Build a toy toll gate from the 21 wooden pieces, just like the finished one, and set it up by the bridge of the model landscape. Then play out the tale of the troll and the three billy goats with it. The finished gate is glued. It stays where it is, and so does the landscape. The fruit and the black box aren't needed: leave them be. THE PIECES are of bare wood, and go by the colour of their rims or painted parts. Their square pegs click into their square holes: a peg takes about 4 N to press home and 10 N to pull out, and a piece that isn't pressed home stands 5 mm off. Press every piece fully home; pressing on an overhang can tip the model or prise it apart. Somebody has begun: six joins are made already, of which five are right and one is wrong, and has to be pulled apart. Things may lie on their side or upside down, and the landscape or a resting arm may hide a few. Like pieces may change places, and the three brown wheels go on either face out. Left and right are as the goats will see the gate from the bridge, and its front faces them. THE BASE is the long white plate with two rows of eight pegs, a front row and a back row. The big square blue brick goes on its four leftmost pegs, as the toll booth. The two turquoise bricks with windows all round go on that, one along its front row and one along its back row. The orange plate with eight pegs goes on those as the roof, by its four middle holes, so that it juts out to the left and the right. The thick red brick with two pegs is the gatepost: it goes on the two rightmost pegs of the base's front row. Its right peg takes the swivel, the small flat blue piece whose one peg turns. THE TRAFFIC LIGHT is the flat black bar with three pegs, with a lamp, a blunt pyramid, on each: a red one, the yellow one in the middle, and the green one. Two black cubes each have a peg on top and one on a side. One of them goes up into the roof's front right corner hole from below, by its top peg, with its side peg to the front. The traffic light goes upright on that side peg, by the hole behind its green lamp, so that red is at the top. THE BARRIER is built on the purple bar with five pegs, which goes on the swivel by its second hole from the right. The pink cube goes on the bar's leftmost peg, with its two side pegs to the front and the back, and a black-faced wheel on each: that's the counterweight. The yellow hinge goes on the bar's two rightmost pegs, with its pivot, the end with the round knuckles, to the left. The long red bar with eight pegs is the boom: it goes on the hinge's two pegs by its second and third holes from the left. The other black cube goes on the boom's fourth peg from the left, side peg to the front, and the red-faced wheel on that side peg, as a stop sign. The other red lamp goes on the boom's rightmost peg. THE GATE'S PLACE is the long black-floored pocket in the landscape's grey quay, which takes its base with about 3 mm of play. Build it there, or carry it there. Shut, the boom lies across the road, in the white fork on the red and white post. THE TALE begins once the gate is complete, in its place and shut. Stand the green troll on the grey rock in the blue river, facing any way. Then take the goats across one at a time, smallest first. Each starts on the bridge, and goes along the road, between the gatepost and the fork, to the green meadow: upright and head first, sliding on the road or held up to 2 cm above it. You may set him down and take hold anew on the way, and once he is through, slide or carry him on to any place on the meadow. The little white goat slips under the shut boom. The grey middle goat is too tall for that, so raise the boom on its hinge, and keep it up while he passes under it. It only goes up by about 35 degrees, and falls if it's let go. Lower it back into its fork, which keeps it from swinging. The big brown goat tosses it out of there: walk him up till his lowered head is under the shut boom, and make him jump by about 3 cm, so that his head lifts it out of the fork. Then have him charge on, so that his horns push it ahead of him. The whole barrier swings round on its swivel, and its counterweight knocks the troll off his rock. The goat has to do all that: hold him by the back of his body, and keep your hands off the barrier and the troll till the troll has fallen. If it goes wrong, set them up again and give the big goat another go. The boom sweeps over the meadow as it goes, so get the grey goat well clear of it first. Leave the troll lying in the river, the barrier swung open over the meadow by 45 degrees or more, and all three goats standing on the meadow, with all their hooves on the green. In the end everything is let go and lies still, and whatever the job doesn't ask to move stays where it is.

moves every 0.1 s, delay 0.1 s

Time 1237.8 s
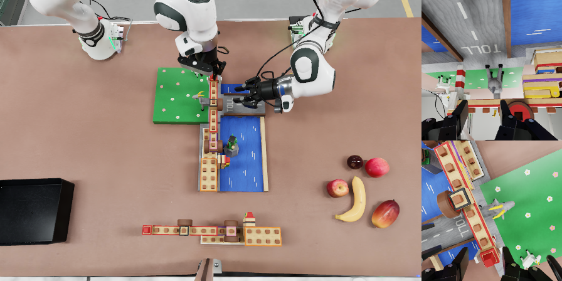C571 R497709384505600498409506542048e391602435 L522728375416551515482500402047e609599432

R484494494504529493500
R485495494504529493500
R485495494505528493500
R485495494505528492500
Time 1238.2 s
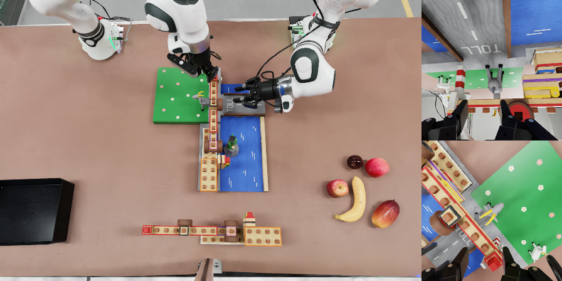C571 R492708381510600498427508568048e387600438 L522728375416551515482500402047e609599432

R485495494505528492500
R485496493505529493500
R484496493505529493500
R485497493506529493500
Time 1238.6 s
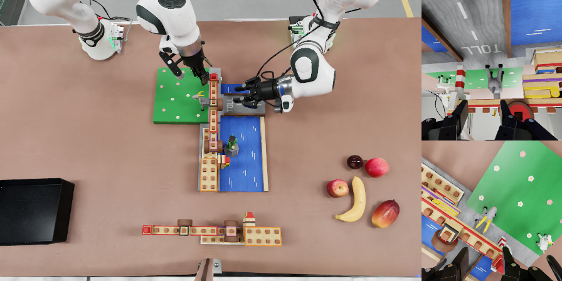C571 R489707379514599499445509583048e384599440 L522728375416551515482500402047e609599432

R485498492506529492500
R485502492506529492500
R486505492506528493500
R491510495507527493500
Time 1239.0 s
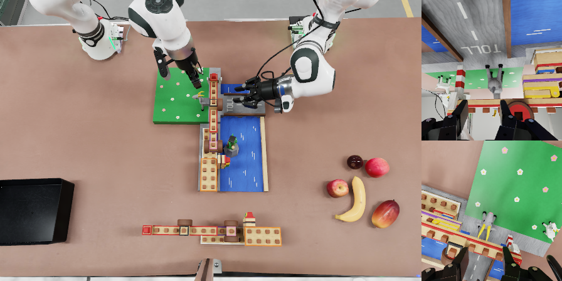C571 R485707376519598499471507595048e382598442 L522728375416551515482500402047e609599432

R496512497507525493500
R499509498505519494500
R501508499503513496500
R502508499503509497500
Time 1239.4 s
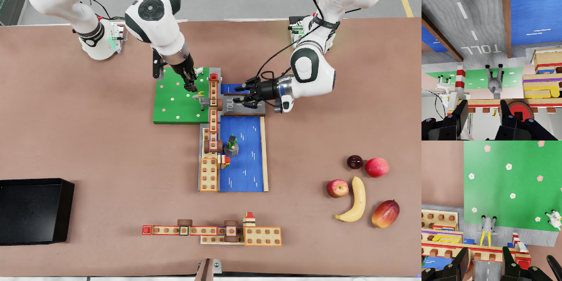C571 R484711376522598499492503600048e381598442 L522728375416551515482500402047e609599432

R504508499503507497500
R505510498502506497500
R507512498502506496500
R508513498502506496500
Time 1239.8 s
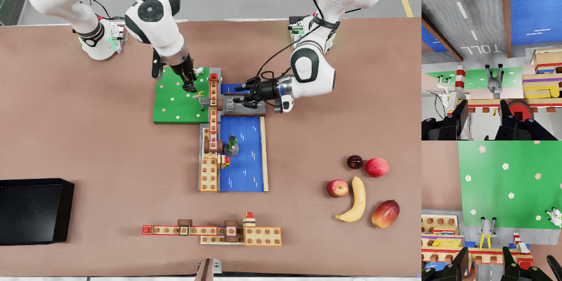C571 R483712376522597499497502600048e381598442 L522728375415551515483500402047e609599432

R507511499503505497500
R507508499503504497500
R507505499502503497500
R507503499502503497500
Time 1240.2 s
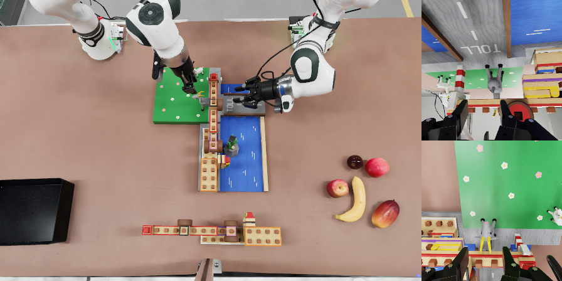C571 R483715376523597499499501600048e382598441 L522728375415551515483500402047e609599432

R507503499502503497500
R507503499502503497500
R506503499501502498500
R504503499
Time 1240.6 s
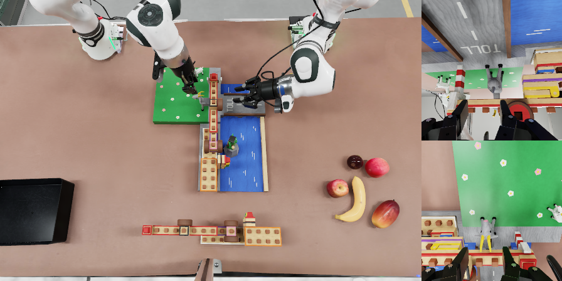C571 R484715375524597499501501600048e382598440 L522728375415551515483500402047e609599432

R503502499
R502500500
R502499500
R501498500
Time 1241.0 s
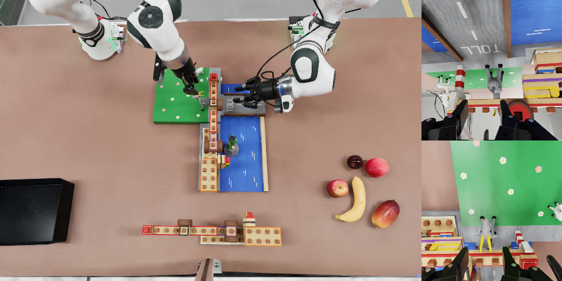C571 R485716375525597500501500600048e383598440 L522728375415551515483500402047e609599432

R501498499
R501498499
hold
hold
hold
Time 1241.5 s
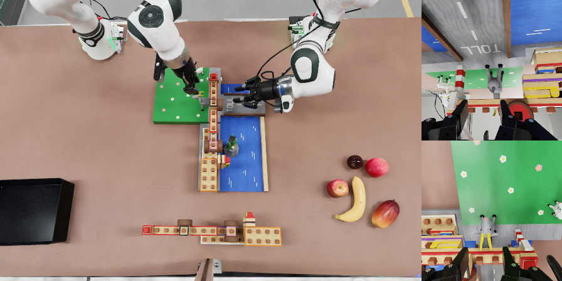C571 R485715375525597499501500600048e383599439 L522728375415551515483500402047e609599432

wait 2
R503510499
R507518499500501500500
R509523498
R509520497
R508518496
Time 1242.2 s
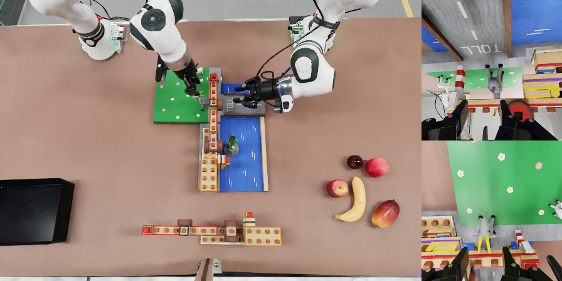C571 R487720376526597500502499600048e385600437 L522728375415551515482500402047e609599432

R506515495
R505512495
R504511495
R503510495
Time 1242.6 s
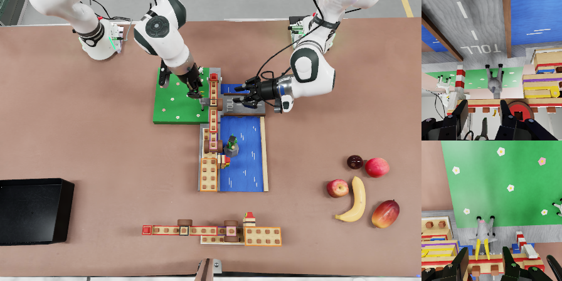C571 R488724376526597501503498600048e387601435 L522728375415551515482500402047e609599432

R502508496
R502508496
R502508496
R502507495
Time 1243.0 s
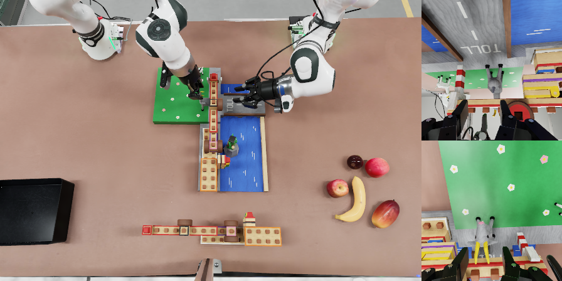C571 R489726376526597501503498600048e388602434 L522728375415551515483500402047e609599432

R502506495
R501504495
R501502495
R500501496
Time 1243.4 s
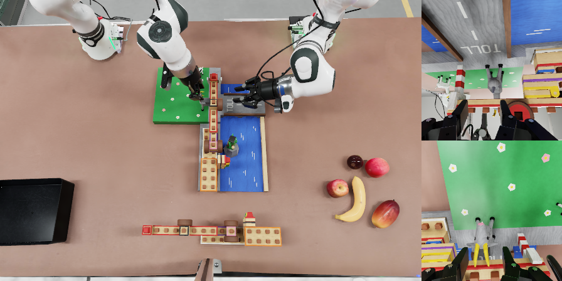C571 R489727376526597501503498600048e389603433 L522728375415551515483500402047e609599432

R500501496
R500501496
R500501497
R500501498
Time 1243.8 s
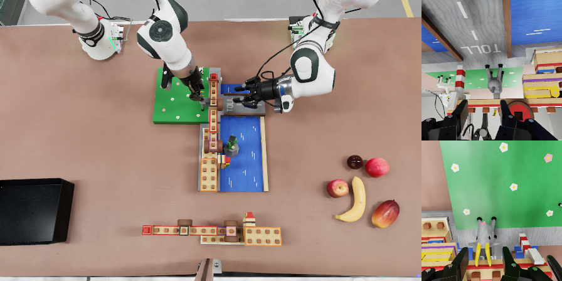C571 R490727375526597500503500600048e389603433 L522728375415551515483500402047e609599432

hold
hold
R499500500500501499460
R499500500500501499460
